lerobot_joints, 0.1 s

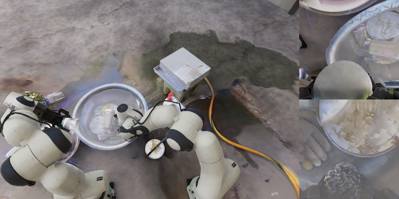R joints 37 36 13 -107 -11 141 30, 408 159 41, -1 0 -100, 45 -89 -1, 55. L joints 14 1 28 -121 -26 85 -39, 362 489 291, -12 -67 -73, 99 -10 -8, 77. Camera -110 9 1282, 55 -2 -84, -4 -100 0
{"right_j1.pos": 37.2, "right_j2.pos": 36.2, "right_j3.pos": 13.1, "right_j4.pos": -107.0, "right_j5.pos": -10.8, "right_j6.pos": 140.7, "right_j7.pos": 29.6, "right_grip.pos": 63, "left_j1.pos": 13.7, "left_j2.pos": 1.0, "left_j3.pos": 27.7, "left_j4.pos": -120.8, "left_j5.pos": -25.9, "left_j6.pos": 85.0, "left_j7.pos": -38.6, "left_grip.pos": 88}

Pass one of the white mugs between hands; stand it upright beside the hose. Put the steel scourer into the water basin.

{"right_j1.pos": 37.8, "right_j2.pos": 37.3, "right_j3.pos": 12.5, "right_j4.pos": -105.8, "right_j5.pos": -11.6, "right_j6.pos": 141.2, "right_j7.pos": 30.1, "right_grip.pos": 21, "left_j1.pos": 13.7, "left_j2.pos": 1.6, "left_j3.pos": 27.7, "left_j4.pos": -120.6, "left_j5.pos": -25.9, "left_j6.pos": 85.1, "left_j7.pos": -38.3, "left_grip.pos": 42}
